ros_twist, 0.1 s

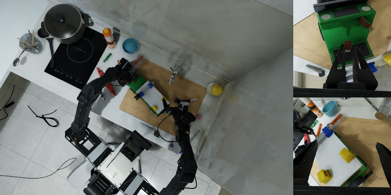R 475 13 204, 47 82 -33, 65 -58 -49, 93. L 423 284 129, 28 -29 -92, 93 -14 33, 10. Camera 237 8 1458, 12 10 -99, 65 -76 1

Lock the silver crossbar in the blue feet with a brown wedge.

right_twist: {linear: {x: 0.045, y: 0.043, z: -0.013}, angular: {x: 0.10, y: -0.07, z: 0.02}}
right_gripper: {position: 0.093}
left_twist: {linear: {x: 0.007, y: -0.011, z: 0.014}, angular: {x: 0.06, y: -0.04, z: -0.09}}
left_gripper: {position: 0.000}
